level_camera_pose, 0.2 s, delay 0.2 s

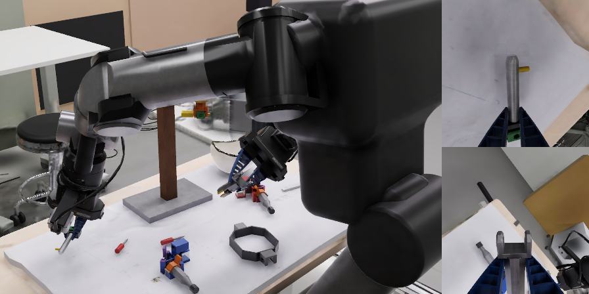R 33 562 1114, -60 35 -72, -66 -72 20, 22. L -341 720 1176, -26 96 9, -96 -26 10, 12. Camera 768, 0 40 92, 100 0 0
R508640528440535428434428520022 L415680544474596509404474510012

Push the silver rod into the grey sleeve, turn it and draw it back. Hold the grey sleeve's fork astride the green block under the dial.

R515650536455565439433430476000 L415680544474596509404474510000
